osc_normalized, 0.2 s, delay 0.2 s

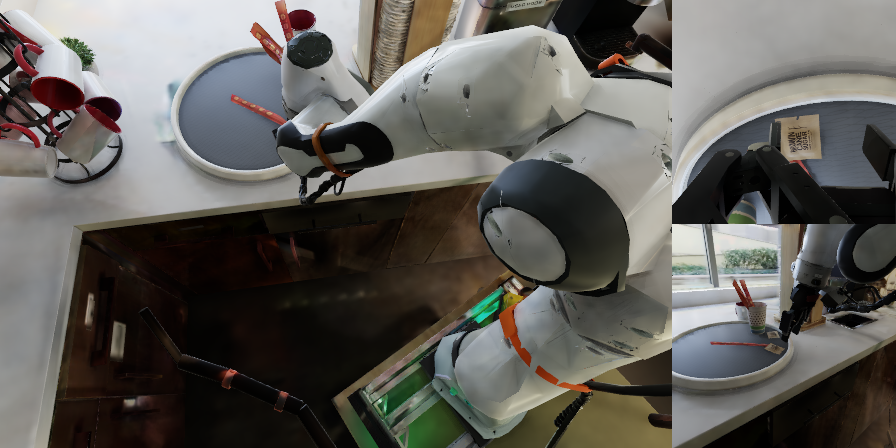R 613 48 102, 26 -1 -96, 7 100 1, 62. Camera 115 271 817, 35 -22 -91, -55 -84 -1

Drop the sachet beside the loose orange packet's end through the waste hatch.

[0.072, -0.026, 0.003, 0.006, -0.007, 0.016, -0.41]
